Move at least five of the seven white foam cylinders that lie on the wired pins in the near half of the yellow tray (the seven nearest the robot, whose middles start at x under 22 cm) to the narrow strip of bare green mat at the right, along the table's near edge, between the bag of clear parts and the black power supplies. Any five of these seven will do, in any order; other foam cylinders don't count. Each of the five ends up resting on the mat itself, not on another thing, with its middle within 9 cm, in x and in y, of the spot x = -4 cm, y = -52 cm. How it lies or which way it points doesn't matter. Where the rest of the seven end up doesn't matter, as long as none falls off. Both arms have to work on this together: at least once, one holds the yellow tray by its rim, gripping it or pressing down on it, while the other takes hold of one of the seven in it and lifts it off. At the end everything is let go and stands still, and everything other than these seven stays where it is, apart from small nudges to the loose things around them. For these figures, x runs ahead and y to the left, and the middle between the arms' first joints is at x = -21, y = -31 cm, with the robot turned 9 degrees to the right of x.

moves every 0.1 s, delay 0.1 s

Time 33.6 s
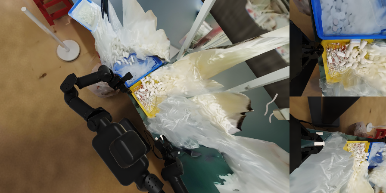C581 R537840223491585552581476553012e559763118 L472858317544587478547457423000e378779306

R533551447497503500490e471471478
R514545471497503502490
R503536490
R499524497
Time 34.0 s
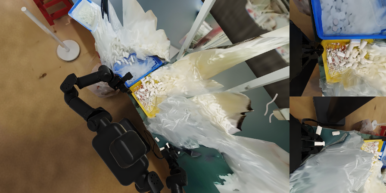C581 R548858208493586551583476551012e548754107 L472858317544587478547457423000e378779306

R499517497 L500500500
R499508499
R498503499
hold
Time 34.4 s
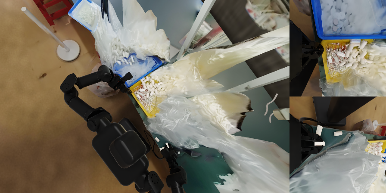C581 R548862207493586551583477551012e550757108 L472858317544587478547457423000e378779306

hold
R499500500500499500516 L500501500
R499500500500499500516
R499499499500500500513
R499498499500500500505
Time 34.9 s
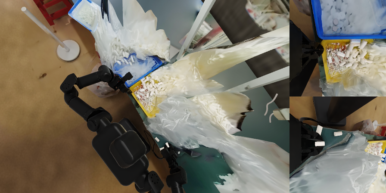C581 R548862207493586551583477551025e549756108 L472858317544587478547457423000e378779306

R498483500 L500501500
R498468502 L500502500
R485461517501498500500
R470461530501496501500 L500501500
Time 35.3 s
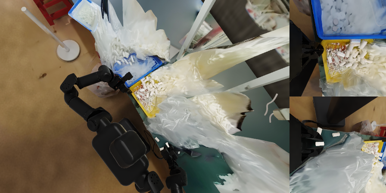C581 R546853208492586550583478551026e550756109 L472858317544587478547457423000e378779306

R453470543501493503500 L500500500
R449479549501492503500 L500499500
R445486552502490504500 L500498500
R447490551502490504500 L500499500
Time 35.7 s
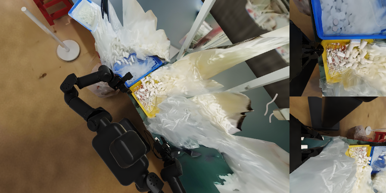C581 R528845224483586548580483557026e560768121 L472858317543587478547457423000e378779306

R450493553502490505500e523565591 L501500500
R453495555502490506500e507557592 L502501499
R455496559501492507500
R461498560500492506500
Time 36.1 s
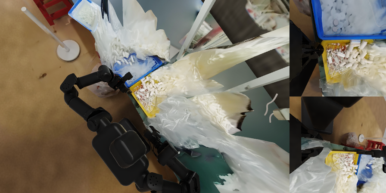C581 R505843248468583546571489569026e570791160 L472858317543587478547457423000e378779306

R469499565500491506500e496500572 L501500499
R475501567499491506500e496488563 L501499499
R488502570499492505500
R494503570499492505500
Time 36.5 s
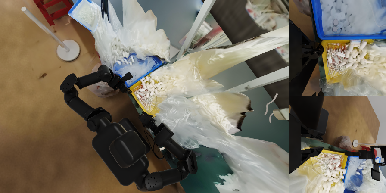C581 R493842276454579540562496579026e567793187 L472858317543587478547457423000e378779306

R503506572500493504500 L501500500
R505507572500494504500
R507511564499496502500 L501501499
R507513556499497502500
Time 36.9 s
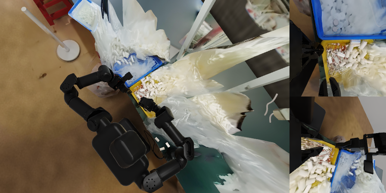C581 R493845304445576535554500584026e562789205 L472858317543587478547457423000e378779306

R505518535e479508522
R506523519e485513510
R500515506 L500500500
R500505502
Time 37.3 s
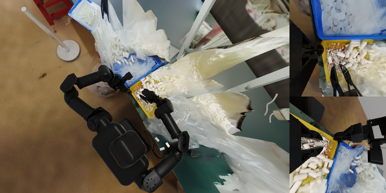C581 R495851313444575534553501585026e555790213 L472858317544587478547457423000e378779306

hold
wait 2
R500506500
R501514500500501500500
R501518499
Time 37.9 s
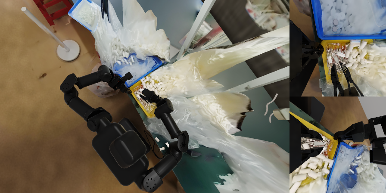C581 R495854314444575535553501585026e554791213 L472858317544587478547457423000e378779306

R500517499500502500500
R500512500 L501501500
R500509499
R501504500 L500500500
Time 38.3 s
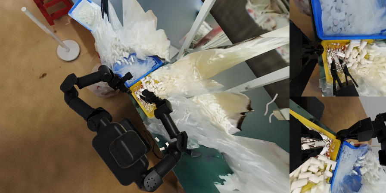C581 R495859314444575535554501584026e553794212 L472858317544587478547457423000e378779306

hold
hold
L500501500
R500500500500500500480
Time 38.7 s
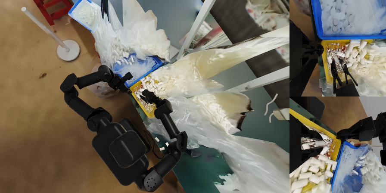C581 R495859313444575535555501584026e553794212 L472858317544587478547457423000e378779306

R500499500500500500480
R500499500500500500486
R500499500500500500495
R500500500500500500495 L500500500
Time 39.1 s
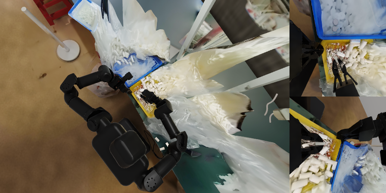C581 R495859313444575535555501584012e554793212 L472858317544587478547457423000e378779306

R500500500500500500495
R500487500
R500474500 L500499500
R503458495501500499490
R505451487502501499490
R510454469503502498490 L500500500
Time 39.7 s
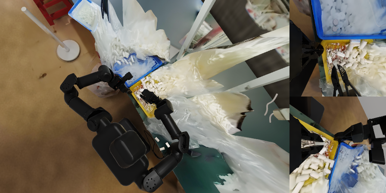C581 R496845310445576536555500583012e559790208 L472858317544587478547457423000e378779306

R513461452503502498490 L500501500
R515474441503503498490e527505448
R514481438504503498490e522511442 L500502500
R513491434504503498490
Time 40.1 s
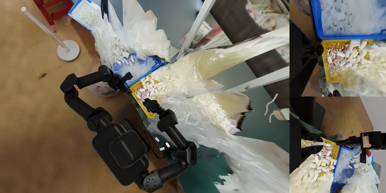C581 R502834288450576542560495580012e568788190 L472858317544587478547457423000e378779306

R514493435504503497490
R515496434503503498490 L500501500
R516497434504503498490
R519500435504504497490e495488412 L500500500
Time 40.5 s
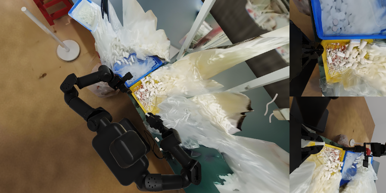C581 R509832262455575548563488577012e571786160 L473858317544587478547457423000e378779306

R520502435503504497490e485476406
R522505437503504498490
R527508438502504498490 L500501500
R533515440501504498490
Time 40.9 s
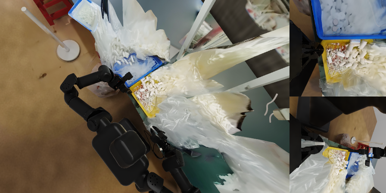C581 R517833240461574555566481572012e565775129 L473858317544587478547457423000e378779306

R538520444501504498490 L500502500
R539530451500504499490
R539537457499504499490 L499501500
R529542468499503500490
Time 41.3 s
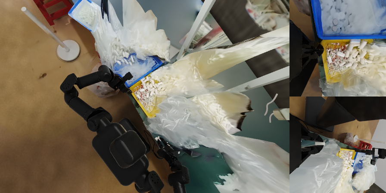C581 R531841220465573559568476569012e550754109 L473858317544587478547457423000e378779307

R520545478
R508539489
R503533494
R500522498
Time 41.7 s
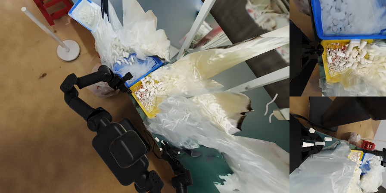C581 R538857213467573559570477568012e551757109 L473858317544587478547457423000e378779307

R500516498
R500507499
R500503499
L499502500
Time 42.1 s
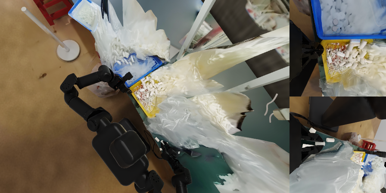C581 R538862212467573559570477568012e553761110 L473858317544587478547457423000e378779307

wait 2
L499501500
R499500499500501500516 L499500500
R499499499500501500516
R499498499500500500513
R500498499500500500506 L499501500
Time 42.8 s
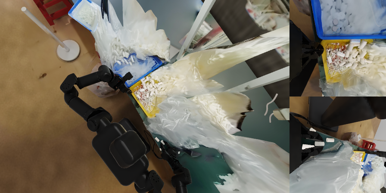C581 R538862212467573560570477567023e552760110 L473858317544587478547457423000e378779306

R499482501
R498467502 L500502500
R486460519499504501500 L500502500
R472461533498507503500 L499502500
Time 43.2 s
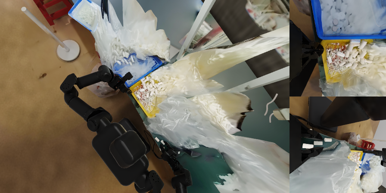C581 R537852214468574559573480565027e552759110 L473858317544587478547457423000e378779306

R455468547498510505500
R451480552496513506500 L499501500
R446486554496513507500 L500500500
R449490556496514506500 L500499500
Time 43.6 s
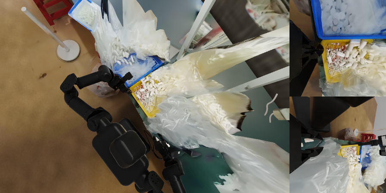C581 R519845234473575560587492549027e559774124 L473858317544587478547457423000e378779306

R454493561496512506500e514595605
R458495567496512506500e493588613 L500500500
R465494575499514503500e479566608 L500501500
R474498577501515499500e473542598 L500502500
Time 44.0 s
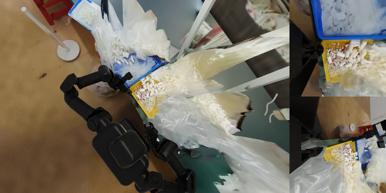C581 R504842259480576562595499532027e563803160 L472858317544587478547457423000e378779306

R486501576501517496500e470524584
R496503572500519495500 L500501500
R508505571500520495500 L500500500
R511506570500520495500
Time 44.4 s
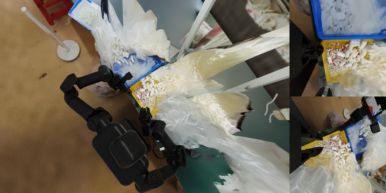C581 R502843290502576565600493506027e552811192 L473858317544587478547457423000e378779306

R514510562500517495500
R511513554500513497500e483487538
R510519533500507498500e494488521 L500501500
R506521517
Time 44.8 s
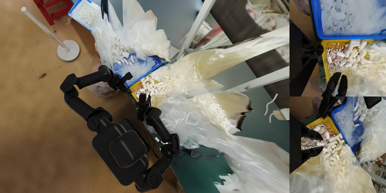C581 R507847312517574564598489487027e544810207 L472858317544587478547457423000e378779306

R503516505
R501505501 L500502500
hold
L500501500
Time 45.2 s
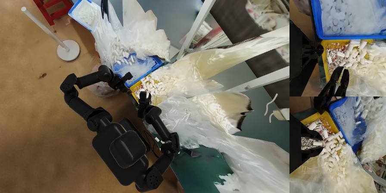C581 R507851313518575564598488486027e543809209 L473858317544587478547457423000e378779306

hold
R501507500500503500509 L500501500
R501514499500505500509 L500500500
R500518498499503500507
R500517498499502500500
R501512499
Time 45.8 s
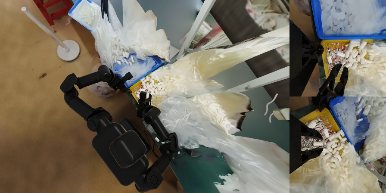C581 R508857313522575563597488481035e542811208 L473858317544587478547457423000e378779306

R500509499e505496500 L500501500
R501504500e506494501
R503502500
R502501499
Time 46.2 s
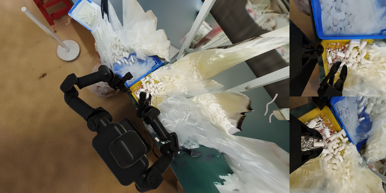C581 R508859313521575563597488481035e542810208 L473858317544587478547457423000e378779306

hold
L500500500
hold
hold
R500499500500500500471 L500500500
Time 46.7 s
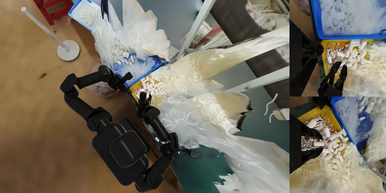C581 R508859312522575563597488481035e542810208 L473858317544587478547457423000e378779306

R500498500500500500471 L500499500
R500499500500500500479
R501499500500500500494 L500500500
R501499500500500500495
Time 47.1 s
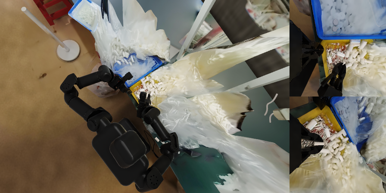C581 R508859312521575563597488481012e542810208 L472858317544587478547457423000e378779306

R501500500500500500495 L500501500
R500500500 L500502500
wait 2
R500487500
R500474500
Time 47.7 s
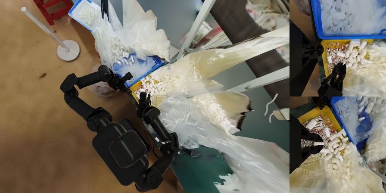C581 R508858312521576562597488481012e544809208 L473858317544587478547457423000e378779306

R500458495501494501490
R499451487501487502490
R504454469501480502490
R504460453500475503490e548470468
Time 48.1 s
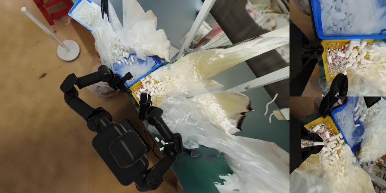C581 R507843307511576564599490495012e550804206 L473858317544587478547457423000e378779306

R505473444499473503490e546473457 L499490500
R505480444500473503490 L499478500
R505489440500473503490 L499469500
R505492437500473503490 L497468500
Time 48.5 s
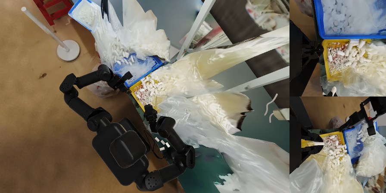C581 R508833281477577560592497539012e567794184 L471851317543588478547457423000e377779306

R506496434499478502490 L492469500
R507497431499481502490e514477424 L489470501
R510499432502491499490 L488475500
R513501433504500495490 L488480501
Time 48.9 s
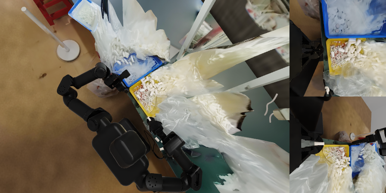C581 R512832254462576553580498560012e570784153 L467840316543588478547457423000e375778304

R514503432504502494490 L493489501e494491495
R519504435505503494490 L499496501e496489499
R524510436504503494490
R527516436502504495490
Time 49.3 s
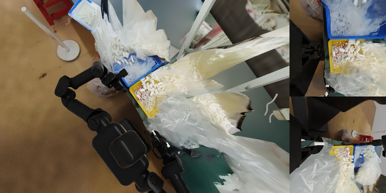C581 R521832229473574561581483556012e558763118 L465838317543587478547457423000e373776302

R527530444502504497490 L501498500
R527542451501504497490e483462496 L501498500
R517549466500504499490e506497505
R508550479 Le498491500
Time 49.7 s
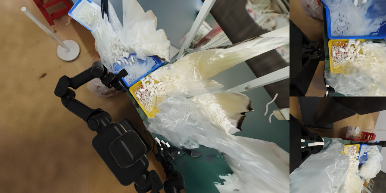C581 R532846211481573565582476552012e545745107 L465838317543587478547457423000e373775302

R501542491 Le498490500
R500535496
R499523499
R499516499
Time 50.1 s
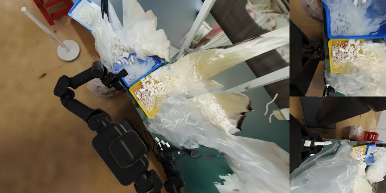C581 R532860209480573565582477552012e550753108 L465837317544587478547457423000e373773302

R500508499
R499503499
hold
hold
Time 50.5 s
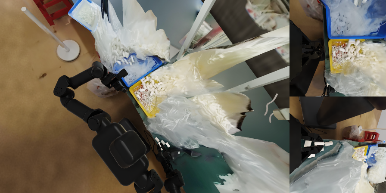C581 R532862209480573565583477552012e550755109 L465837317544587478547457423000e373773302

hold
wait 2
R499499500500500500516 L500500500500500500540
R499499500500500500516 L500500500500500500540
R499498500500500500513 L500500500500500500540
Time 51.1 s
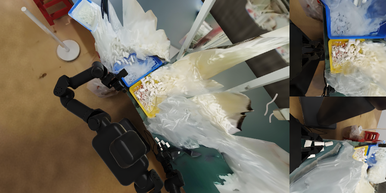C581 R532862209480573565583477552021e550755109 L465837317544587478547457423026e373773302

R500498499500500500506 L500500500500500500540
R500484499 L500500500500500500540
R500470500 L500500500500500500540
R508456499497499501500 L500500500500500500532e499492500
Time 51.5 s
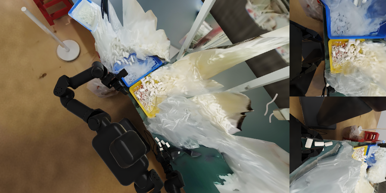C581 R532858208480574565583478551026e549751108 L465837317544587478547457423069e373773302

R515449495494497503500 L500500500500500500519e499491500
R534455488492495503500 L499500499500500500509
R547464482490495504500
R554478481490497502500e496486504
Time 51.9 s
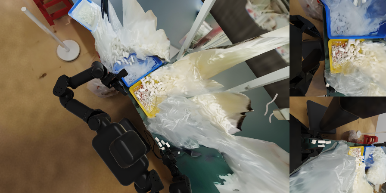C581 R541839202469579553581493558027e542736107 L465837317544587478547457423095e372771302

R551486482492497501500e505496505
R538493485494498502500
R530495490496499501500
R514497495 Le500493501
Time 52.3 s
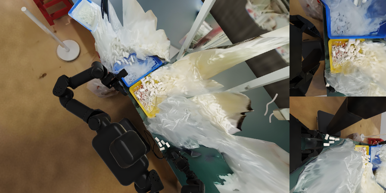C581 R557835195465583544579501562027e542734108 L465837316544587478547457423095e372771302

R505498499 Le500494501
hold
hold
hold
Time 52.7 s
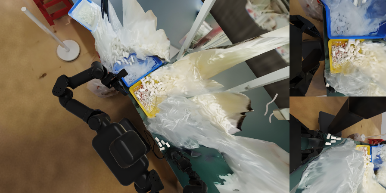C581 R559835195465583544579501562027e542734108 L465837317544587478547457423095e372770302

hold
hold
hold
hold
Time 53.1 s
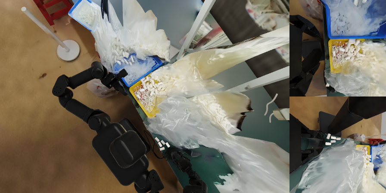C581 R559835195465583544579501562027e542734108 L465837316544587478547457423095e372770302

hold
hold
hold
hold
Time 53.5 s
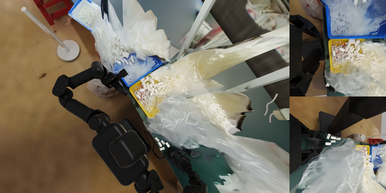C581 R558835195465583544579501562027e542734108 L465837316544587478547457423095e372770302

hold
hold
hold
hold
